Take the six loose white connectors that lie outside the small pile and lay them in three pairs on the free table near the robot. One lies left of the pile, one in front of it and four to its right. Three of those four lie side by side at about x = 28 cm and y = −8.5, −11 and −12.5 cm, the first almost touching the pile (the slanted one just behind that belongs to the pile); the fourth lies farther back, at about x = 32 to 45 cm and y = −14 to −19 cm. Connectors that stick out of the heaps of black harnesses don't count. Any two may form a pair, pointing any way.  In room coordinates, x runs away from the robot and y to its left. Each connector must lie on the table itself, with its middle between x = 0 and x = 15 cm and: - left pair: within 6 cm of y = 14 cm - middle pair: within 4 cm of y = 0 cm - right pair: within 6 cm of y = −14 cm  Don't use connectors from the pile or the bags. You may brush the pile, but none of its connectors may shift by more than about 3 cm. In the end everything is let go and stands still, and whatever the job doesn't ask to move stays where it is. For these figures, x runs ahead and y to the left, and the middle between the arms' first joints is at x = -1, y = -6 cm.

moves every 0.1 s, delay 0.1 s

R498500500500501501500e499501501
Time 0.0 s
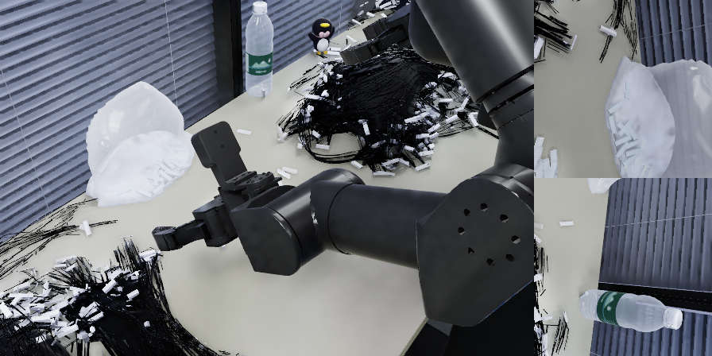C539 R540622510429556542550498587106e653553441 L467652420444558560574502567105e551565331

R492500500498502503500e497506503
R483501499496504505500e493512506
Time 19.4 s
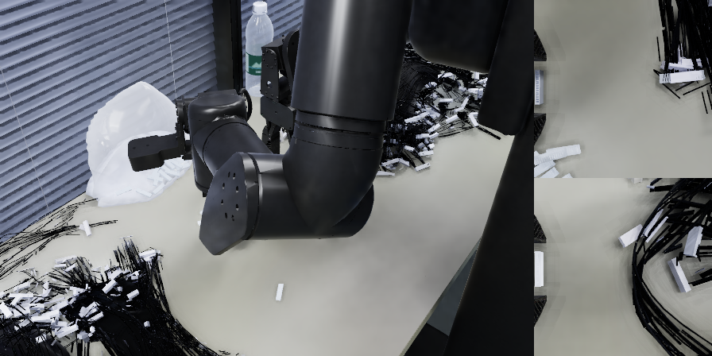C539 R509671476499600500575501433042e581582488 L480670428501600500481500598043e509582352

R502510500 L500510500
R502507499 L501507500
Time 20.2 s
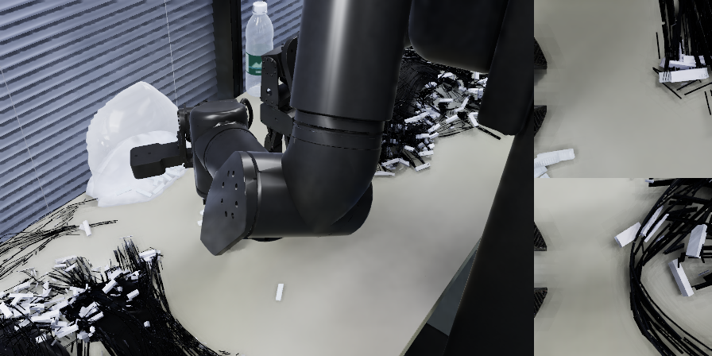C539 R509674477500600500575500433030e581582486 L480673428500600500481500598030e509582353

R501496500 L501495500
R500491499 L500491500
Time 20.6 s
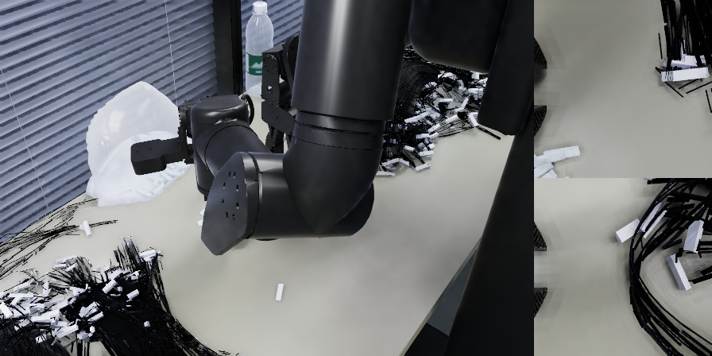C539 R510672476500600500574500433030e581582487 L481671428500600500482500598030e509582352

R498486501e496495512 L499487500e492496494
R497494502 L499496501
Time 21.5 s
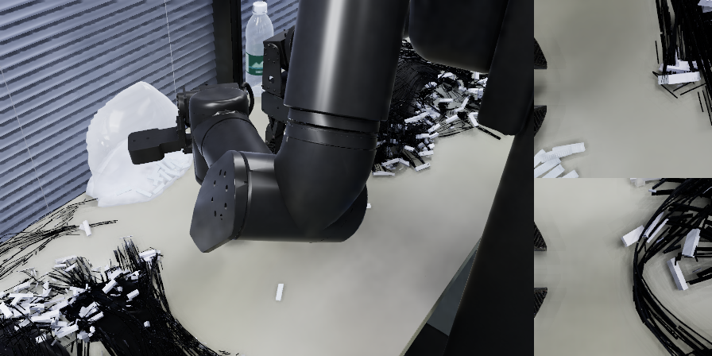C539 R511667474500600500578500437030e581581491 L481666427499600500483500599030e507580349

R522495452500481500490 L520498471500509499490
R523497441500477499490 L523498465499510500490
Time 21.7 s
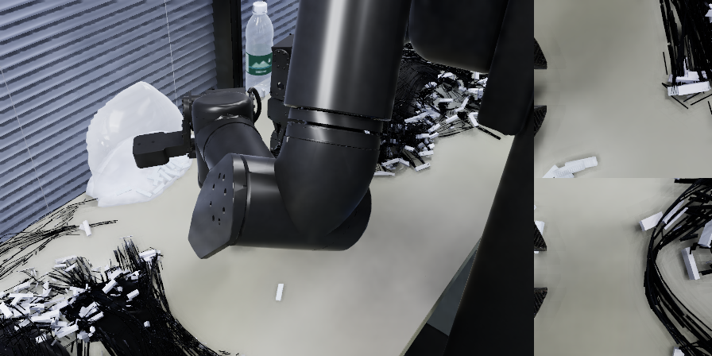C539 R514666467499600500585501447030e582581491 L484666423500600500488500599030e507578344

R521498437500475499490 L525497464500510500490
R514499437499474500490 L524499465500510500490e495477468
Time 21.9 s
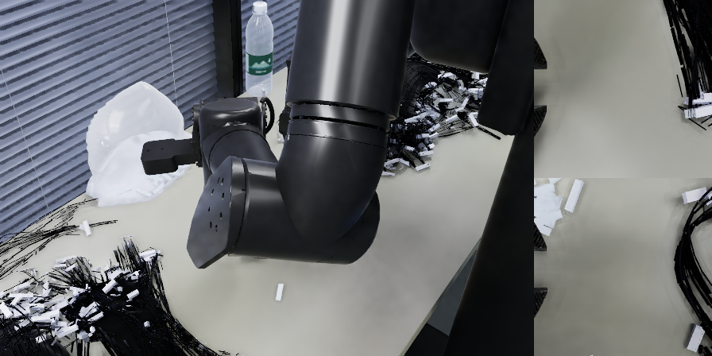C539 R519666455500600501592500461030e582581490 L489665416500600500495500600030e508574337

R511499440499475500490 L522501467500511500490e493477472
R508503450500477500490 L518506474500510500490
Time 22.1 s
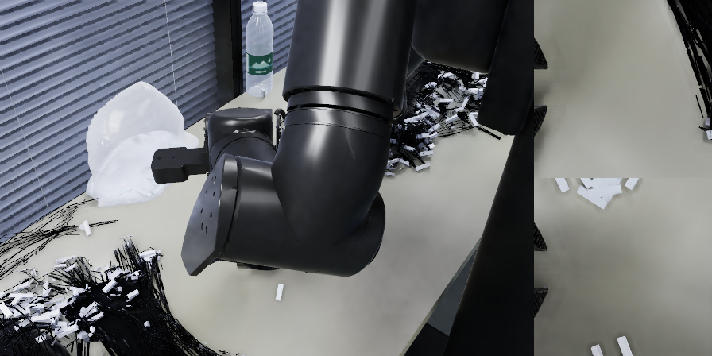C539 R522666442500600500598499479030e580582487 L493665409500600500503500600030e507570331

R507507457500478501490e482499487 L516511479499509499490
R504514472501483501490e486499491 L510514487499507500490
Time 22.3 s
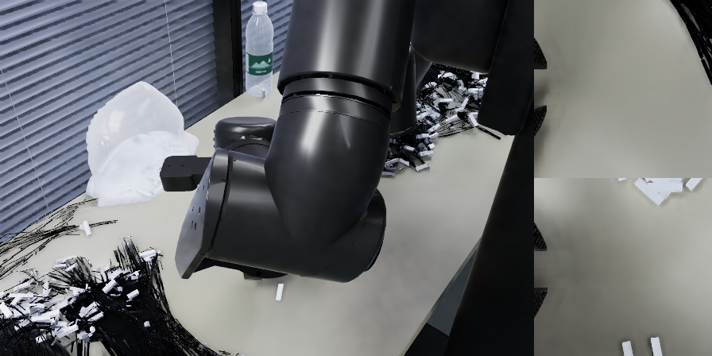C539 R524667430500600499600500498030e576582483 L497667404500600500511500599030e506567328

R502519483501487500490 L505516492499506500490
R501517494501494500490 L503512497500504500490
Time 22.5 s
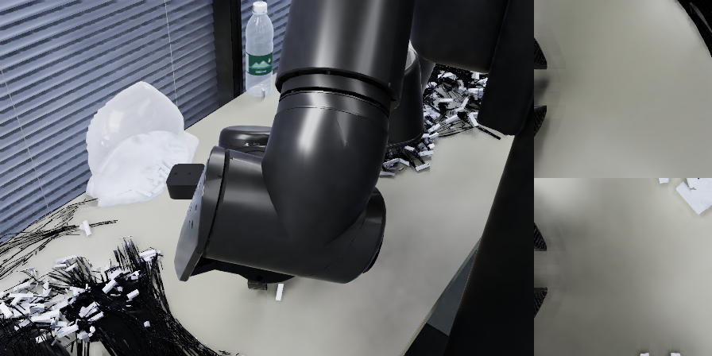C539 R524669427500600500600500506030e575582482 L498670402500600500514500599030e506566327

R501513499 L499508500
R501508499500499500515 L500505500500500500515
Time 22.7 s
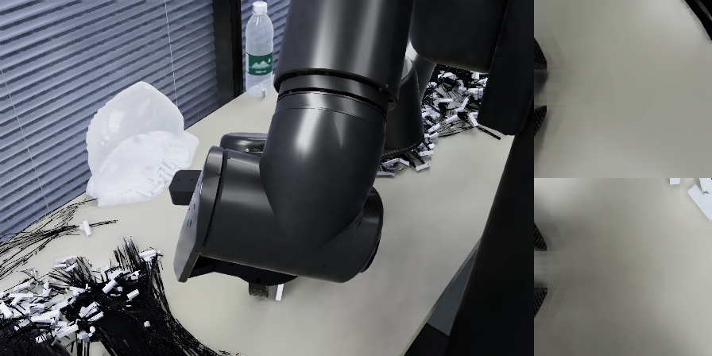C539 R524673426500600500600500510030e574582481 L498672402500600500516500599030e505567328

R500503499500500500515 L500503500500500500515
R499501499500500500513 L500501501500500500513
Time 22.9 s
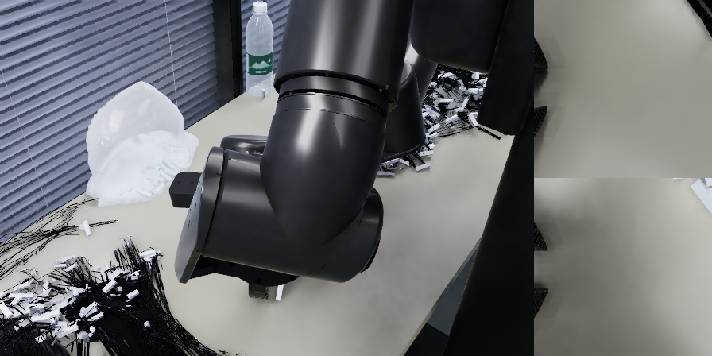C539 R525674426500600500599500510038e575582481 L498673401500600500516500599037e506567328

R499500499500500500506 L500500501500500500506
hold
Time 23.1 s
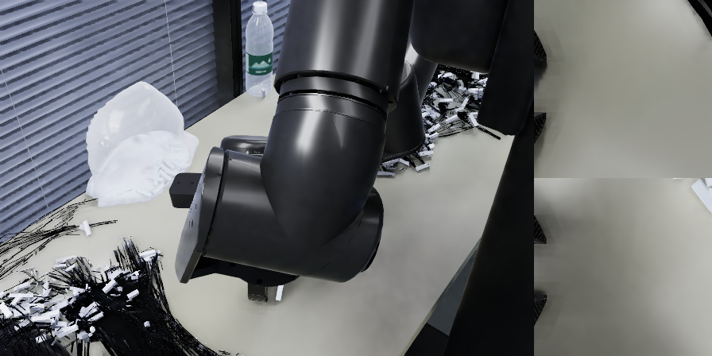C539 R525674426500600500599500510042e574583481 L498673402500600500516500599042e506567328

hold
hold
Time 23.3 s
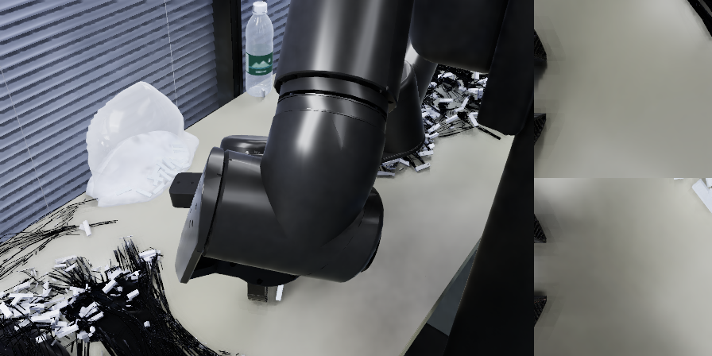C539 R524674426500600500599500510043e574582481 L498673402500600500516500599043e506567328

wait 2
R499490501 L500497500
R499479502500501500500 L500493500
R491475522500508501500 L500487499
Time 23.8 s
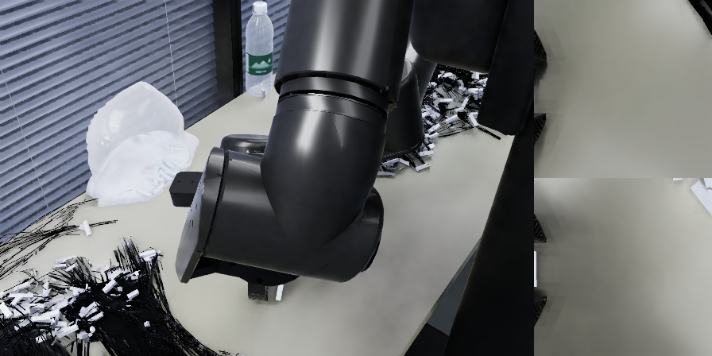C539 R524671426501600500600499509043e574582481 L498672402500600500516500599043e506567328

R485477543500515501500 L499482498
R478487560500524501500 L498478493500500500540
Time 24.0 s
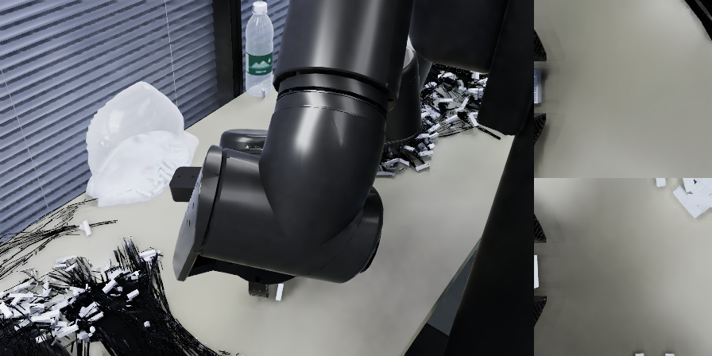C539 R523667431501600500600499502043e574581485 L499669402500600499516501599043e505566327

R476495563500528501500 L497476488500500500540
R477499566500531500500 L496479483500500500540
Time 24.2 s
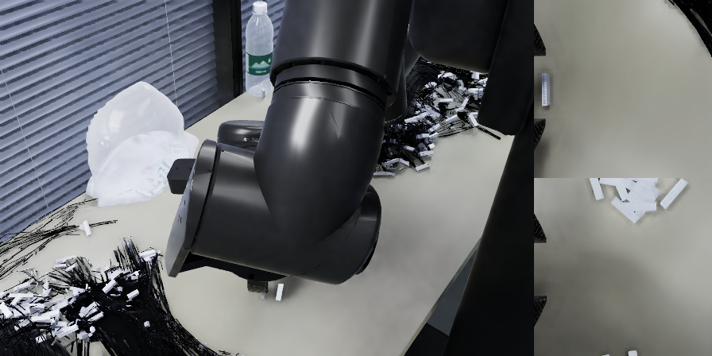C539 R518664443500600500599500485043e576580490 L498665400500600500517500599060e504563324

R478500565500532500500 L496483481500500500536
R479505559500530500500 L497488483500500500524
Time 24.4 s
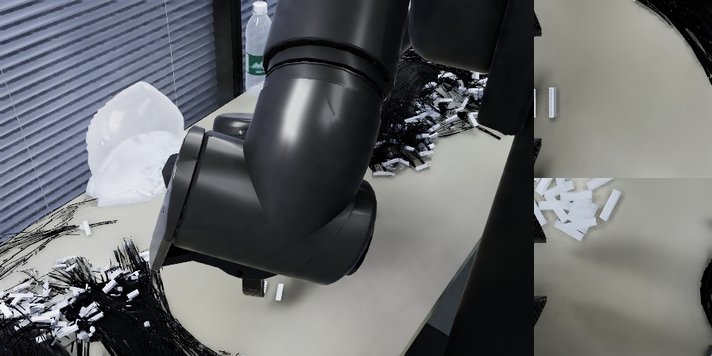C539 R514664456500600500593500463043e577580492 L498661397500600500517500599086e502559321

R483510553500527500500 L498491485500500500514
R490514534500520500500 L499494489500499500506
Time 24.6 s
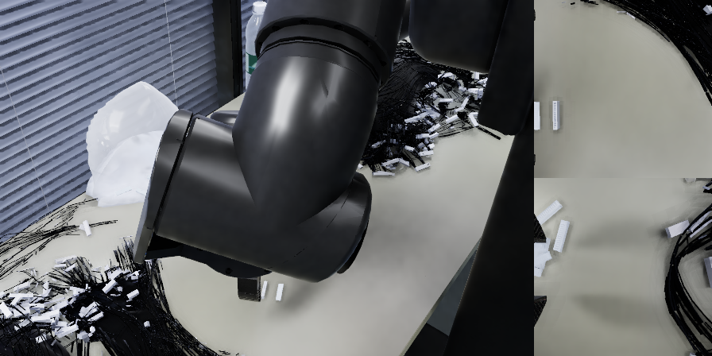C539 R510666468500600500584500445043e577580492 L497658393500600500517500599102e501555319

R495516518500514500500 L499496493
R499511504499507499500 L499498497
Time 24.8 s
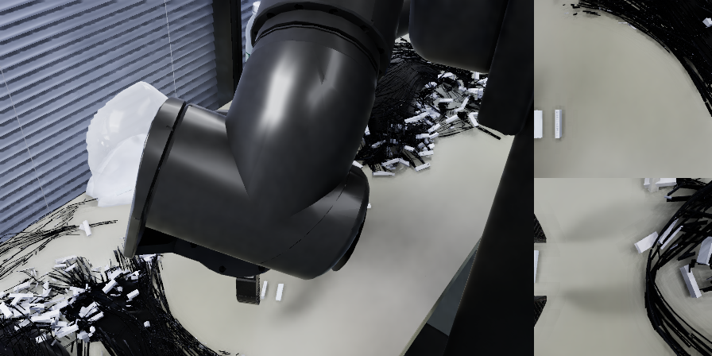C539 R507668474499600500576501435043e577580490 L497657391500600499516501599106e500553317

R501504501
R500500500
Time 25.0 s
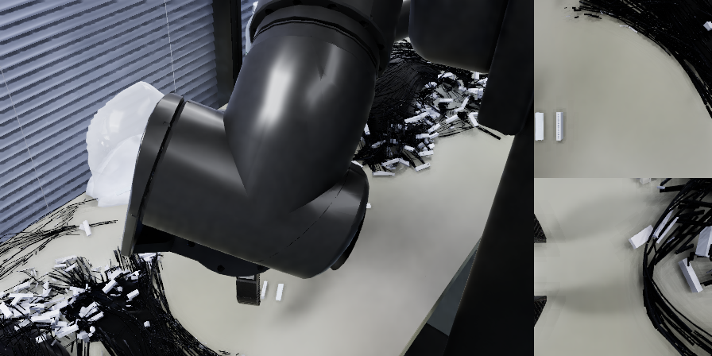C539 R507670475500600500573500432043e577581488 L497657391500600499516501599106e500552317

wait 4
R500505499
R499509499
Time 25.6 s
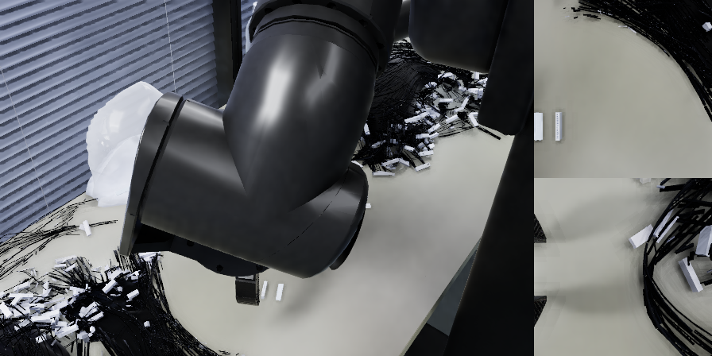C539 R507671475500600500573500432043e577581488 L497657391500600499516501599106e500552317

R500510499
R500508499
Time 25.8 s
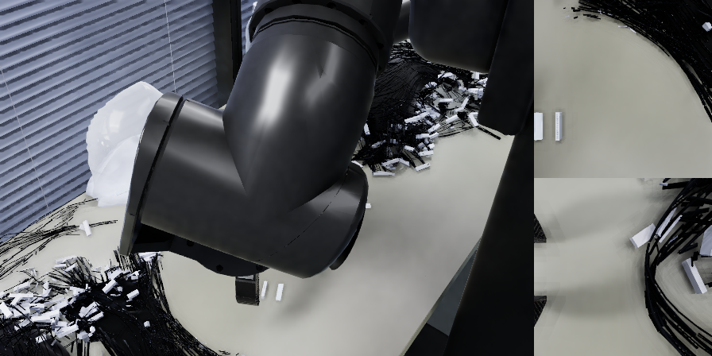C539 R507673475500600500573500432043e577581487 L497657391500600499516500599106e500552317

R499505498
R497502496
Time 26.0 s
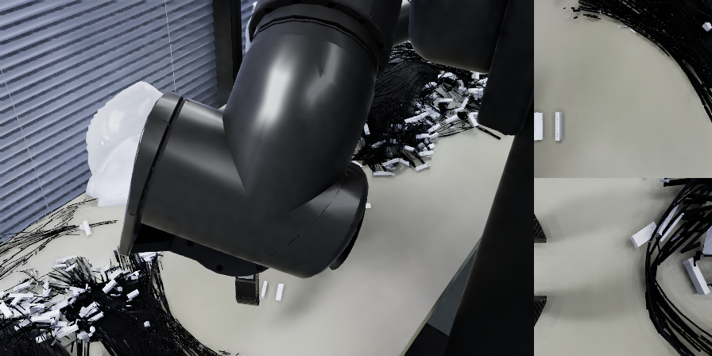C539 R507674474500600500573500432043e577581486 L497657391500600499516500599106e500552317

R498501497500500500460
R499500500500500500460
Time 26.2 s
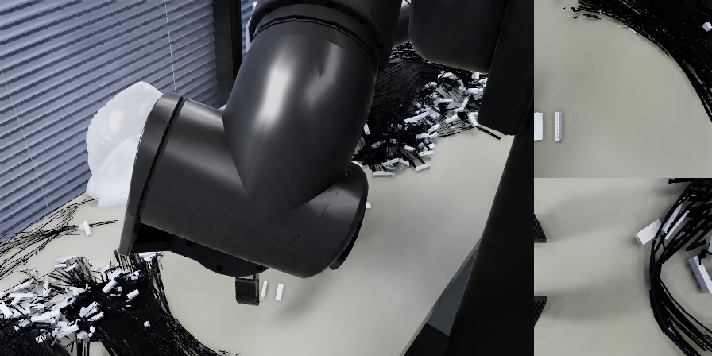C539 R507674474500600499573499432038e576582486 L497657391500600499516500599106e500552317

R500500501501500500467
R500500500500500500471
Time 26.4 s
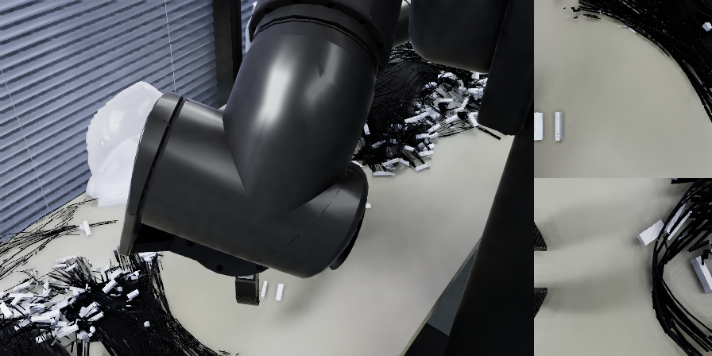C539 R506674474500600500573500432030e576582486 L497657391500600499516500599106e500552317

R500501501500500500471
R500501501500500500471
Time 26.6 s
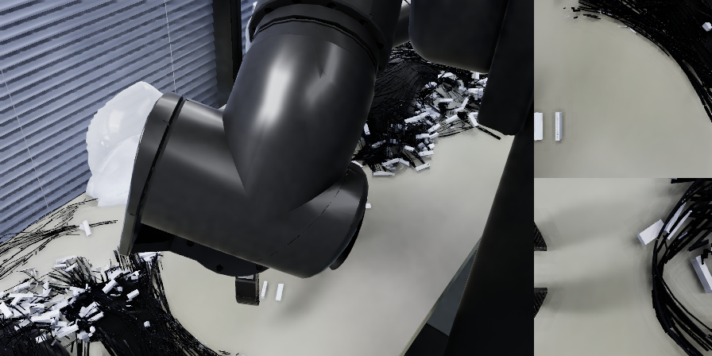C539 R506674473500600500573500432030e576582486 L497657391500600499516500599106e500552317

R500496501
R500491501
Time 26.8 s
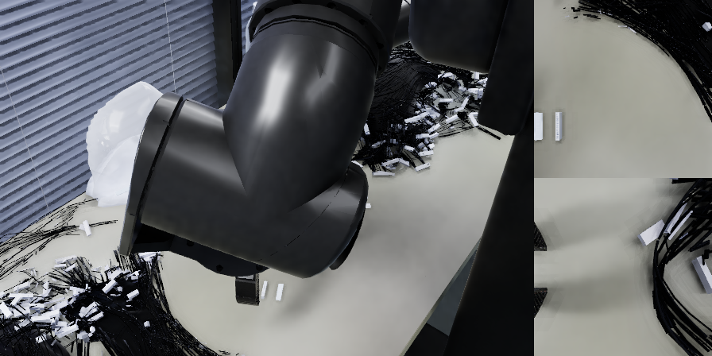C539 R507674473500600499573499432030e576581486 L497657391500600499516500599106e500552317

R499484501
R499479500
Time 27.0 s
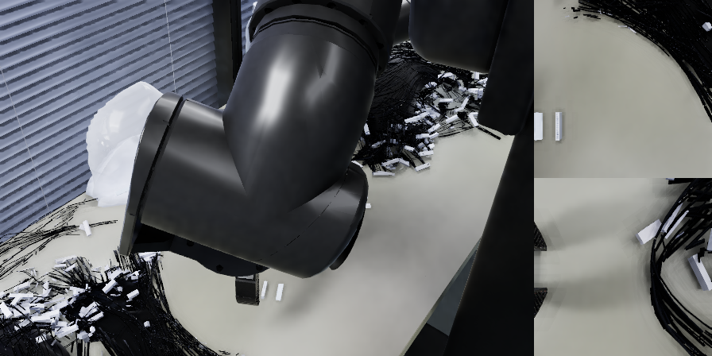C539 R507672474501600499573499431030e576581487 L497657391500600499516500599106e500552317

R498486500
R498495500
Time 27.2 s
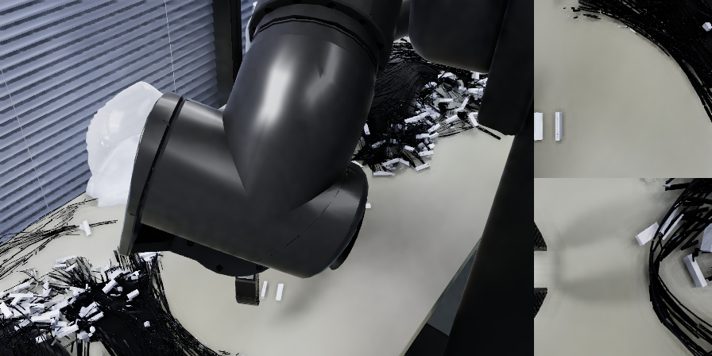C539 R507668474501600499573499431030e576581488 L497657391500600499516500599106e500552317

hold
hold
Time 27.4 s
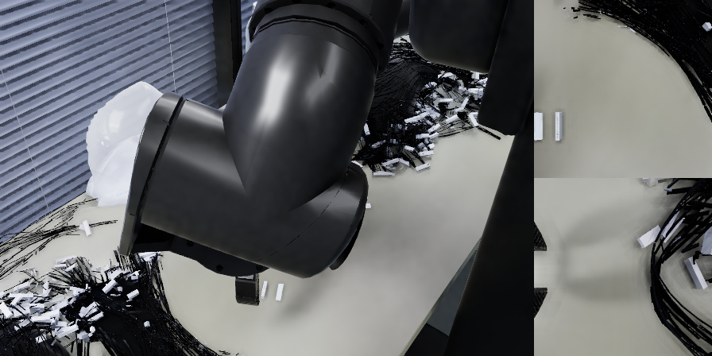C539 R507668474500600500573499431030e576580489 L497657391500600499516500599106e500552317

R506498491500493500490
R512497482500487500490
R523496463500479500490
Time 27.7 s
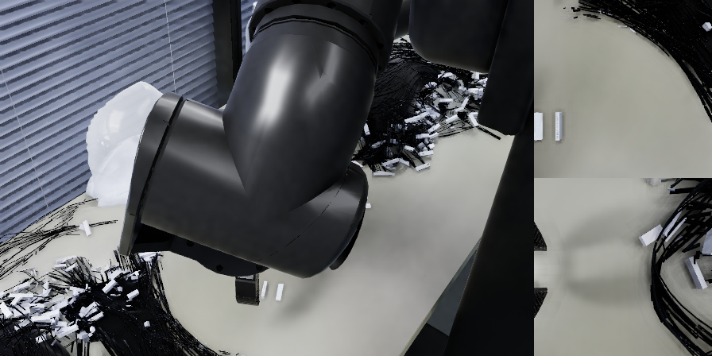C539 R509667470500600500578499438030e577580490 L497657391500600499516500599106e500552317

R529495451500475501490
R530497440500471500490
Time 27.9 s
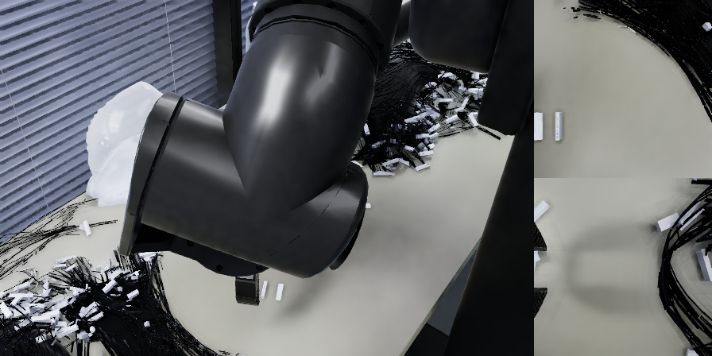C539 R512666464500600500586500448030e579580491 L497657391500600499516500599106e500552317

R526499438500469499490
R518502443499470500490
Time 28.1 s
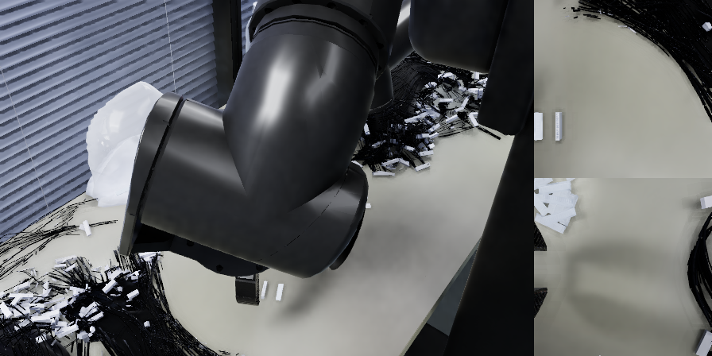C539 R519666452500600500594500467030e579581491 L497657391500600499516500599106e500552317

R513504452499472500490
R509512467500477500490
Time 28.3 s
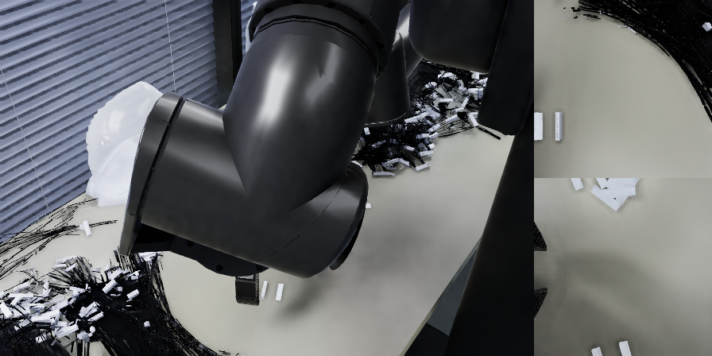C539 R522666441500600500599500488030e578581489 L497657391500600499516500599106e500552317

R505519479501481501490
R503518492501490500490
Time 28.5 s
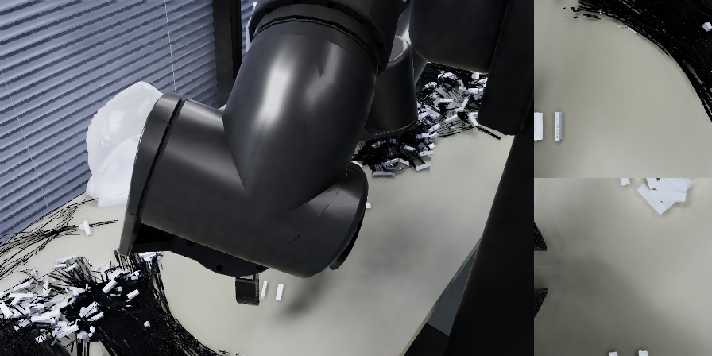C539 R523669435500600499600500504030e576581488 L497657391500600499516500599106e500552317

R502513498500497499490
R500507500500499500514
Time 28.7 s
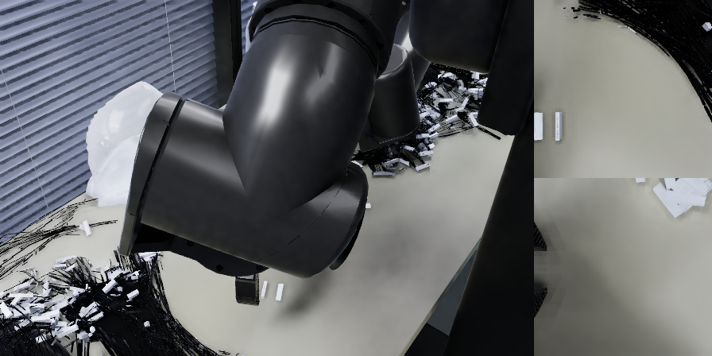C539 R524673433500600500600500509030e576581487 L497657391500600499516500599106e500552317

R500503499500500500514
R500501499500500500512
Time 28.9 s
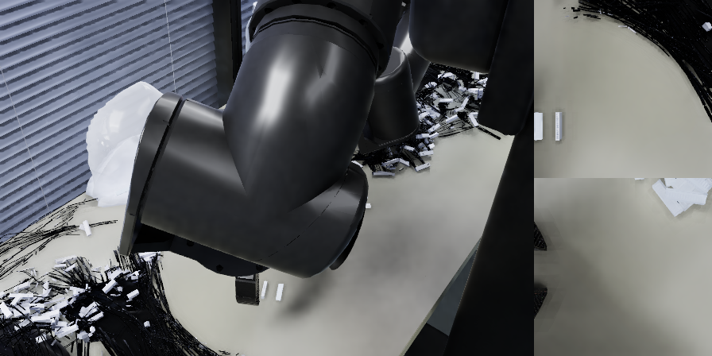C539 R524674434500600500600500510034e576581487 L497657391500600499516500599106e500552317

R500501499500500500506
hold
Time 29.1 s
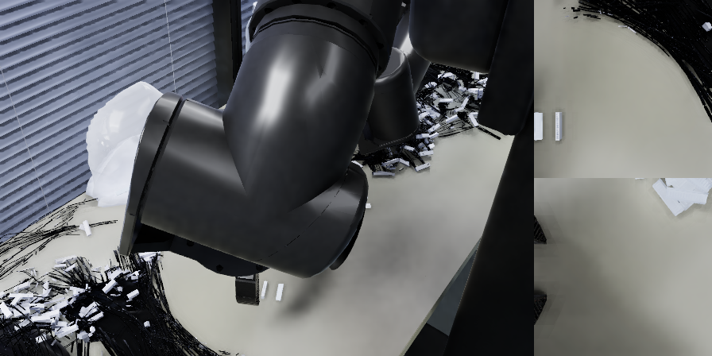C539 R524674434500600500600500510042e576581486 L497657391500600499516500599106e500552317

hold
hold
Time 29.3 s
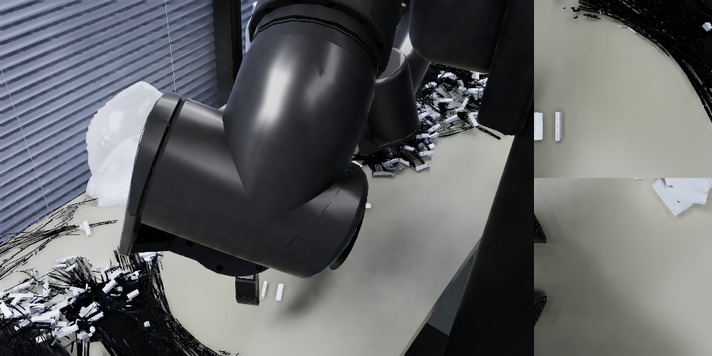C539 R524674434500600500600500510043e576581486 L497657391500600499516500599106e500552317

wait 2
R500489500
R500478500
R505467509500500501540
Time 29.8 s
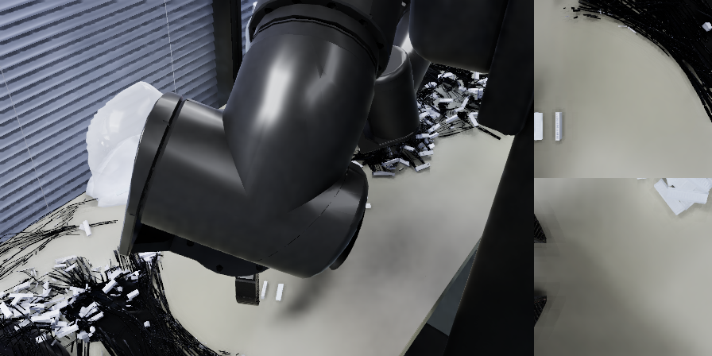C539 R524671433501600500600499510043e576581487 L497657391500600500516500599106e500552317

R512462518500500501540
R513472519500499500540
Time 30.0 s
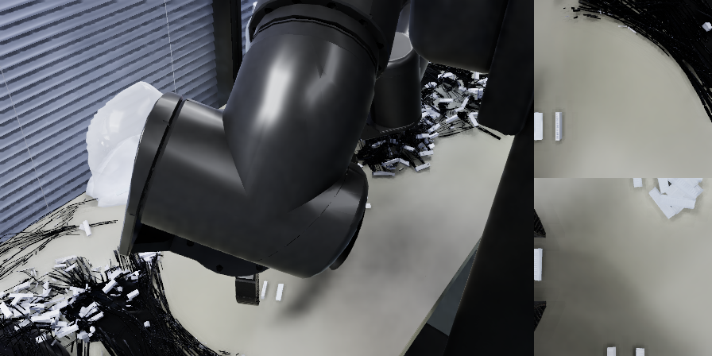C539 R526664435500600500600500509061e576580491 L497657391500600500516500599106e500552317

R510484515499499500535
R506493509500500500524e497492514
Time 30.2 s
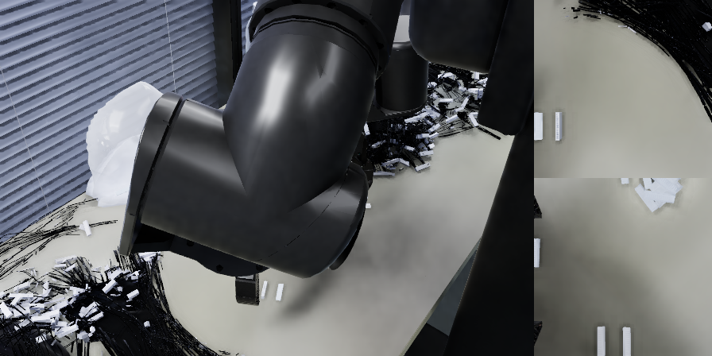C539 R528659439500600500600500510086e577578496 L497657391500600500516500599106e500552317

R502497504500500500514e493495507
R499498500500499501505
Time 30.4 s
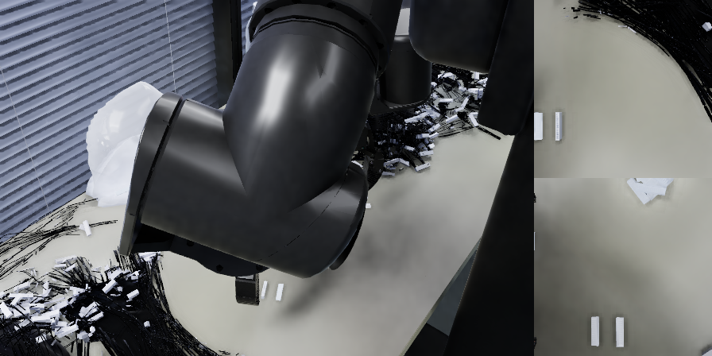C539 R530659440501600500600499509103e577577499 L497657391500600500516500599106e500552317

hold
hold
